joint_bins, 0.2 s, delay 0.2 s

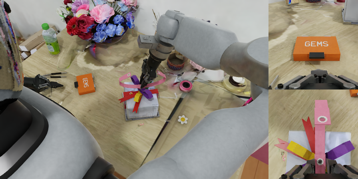R joints 32 73 -83 79 34 -9 -67, 451 25 160, -20 24 -95, 76 65 0, 20. L joints 127 -32 -53 -90 -45 -18 43, 324 400 41, 65 -60 -47, -68 -74 0, 0. Camera -14 -225 848, 50 31 -81, 52 -85 0

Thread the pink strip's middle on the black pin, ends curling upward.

126 128 127 128 127 128 130 23 128 128 128 128 128 128 128 0
